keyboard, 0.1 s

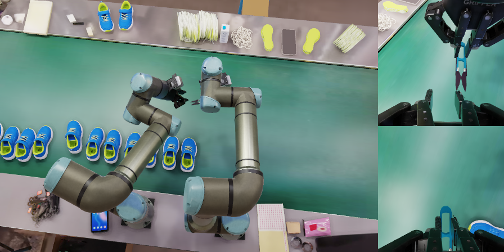R 84 1488 634, 0 100 1, 23 1 -97, 17. L -23 1473 639, 53 83 18, 31 0 -95, 35. Camera 1714, 0 95 32, 100 0 0

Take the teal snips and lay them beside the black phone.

R> x16 L> d7 s4 e1
